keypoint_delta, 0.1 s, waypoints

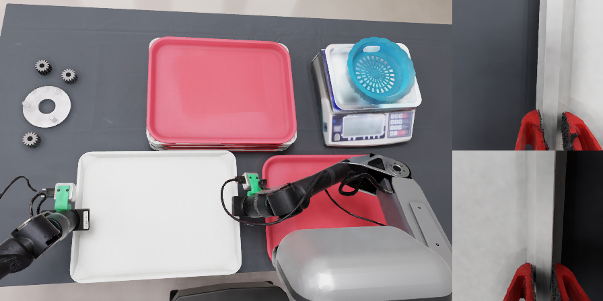R 154 927 96, -28 96 5, 96 28 4, 8. L -282 928 77, -1 96 27, 100 0 5, 10. Camera 1010, 12 95 28, 99 -13 0

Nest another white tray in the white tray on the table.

R498524497510503502495498501 L497523497493500499513501500
